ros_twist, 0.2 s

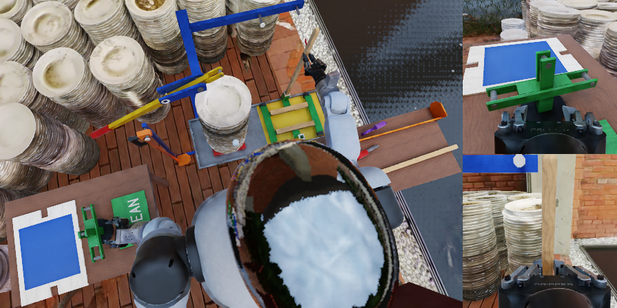R 618 -449 488, 96 -2 -27, -2 -100 0, 18. L 117 503 525, 21 79 -58, 97 -26 0, 58. Camera 50 58 1474, 22 -6 -97, -28 -96 0

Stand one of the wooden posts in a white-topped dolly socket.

right_twist: {linear: {x: 0.002, y: 0.002, z: -0.024}, angular: {x: 0.00, y: 0.03, z: -0.04}}
right_gripper: {position: 0.000}
left_twist: {linear: {x: 0.000, y: 0.000, z: 0.000}, angular: {x: 0.00, y: 0.00, z: 0.00}}
left_gripper: {position: 0.058}
